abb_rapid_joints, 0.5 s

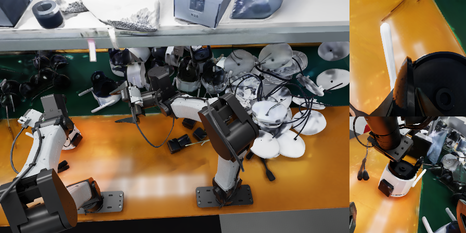R joints 34 102 58 24 -62 -40, 277 137 203, -13 98 -16, 91 18 38, 98. L joints 17 65 38 -33 -34 -43, 222 398 120, 23 66 -72, 94 -34 -1, 17. Camera -143 -39 829, 51 -3 -86, -5 -100 1
T_ROB_R: MoveAbsJ [34.2,101.6,57.7,23.9,-61.7,-40.5], vmax, fine, tool0;
T_ROB_R: g_MoveTo 97.8;
T_ROB_L: MoveAbsJ [17.0,65.0,37.9,-32.6,-34.0,-43.4], vmax, fine, tool0;
T_ROB_L: g_MoveTo 17.4;

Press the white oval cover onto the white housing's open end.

T_ROB_R: g_MoveTo 98.2;
T_ROB_L: MoveAbsJ [17.3,64.8,36.2,-31.1,-37.7,-43.8], vmax, fine, tool0;
T_ROB_L: g_MoveTo 0.0;
